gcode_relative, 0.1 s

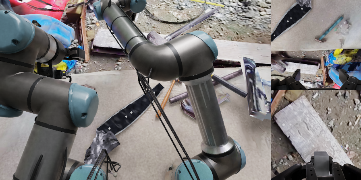R 797 32 101, 0 -1 -100, 70 -72 0, 33. L 375 233 408, 46 0 -89, 0 100 1, 88. Camera -26 13 942, 45 -1 -89, -4 -100 -1

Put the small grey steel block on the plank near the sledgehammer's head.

T1 G91 G1 X0.9 Y1.4 Z-12.5 A0.0 B0.0 C0.0 S0.1
